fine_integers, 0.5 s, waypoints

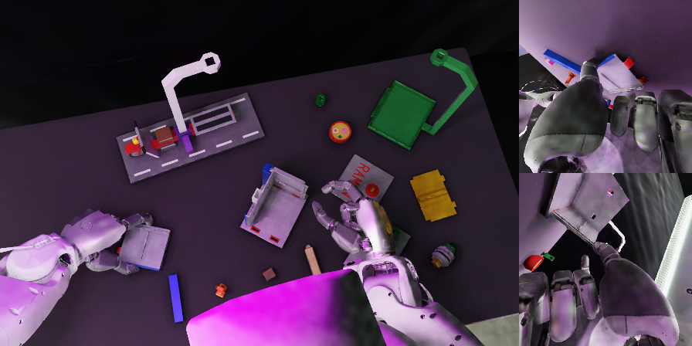R 389 -135 101, 68 66 -32, -70 72 1, 23, tips -48 -78 199, -45 -107 198, -28 -77 98, -6 -78 91, 12 -85 82. L 390 246 11, -15 -34 -93, 91 -40 0, 82, tips -58 52 198, -60 150 198, -26 79 99, -6 81 93, 13 87 83. Camera 172 34 1059, 29 -6 -96, -21 -98 0
38934,-13505,10134,-7203,17920,5330,2283,-4800,-7760,19923,-4530,-10716,19763,-2798,-7721,9811,-645,-7773,9146,1230,-8478,8183,39002,24558,1132,24273,15801,-4638,8164,-5807,5186,19808,-6001,14993,19765,-2622,7909,9905,-603,8134,9337,1278,8657,8309

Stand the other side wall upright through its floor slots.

40043,-13689,12677,-6814,19011,7644,2552,-4769,-7821,19900,-4506,-10646,19738,-2799,-7722,9809,-645,-7773,9146,1230,-8478,8182,39392,23532,3954,24604,15326,-4267,6742,-5813,5167,19805,-6001,14995,19765,-2622,7909,9905,-603,8134,9337,1278,8657,8309
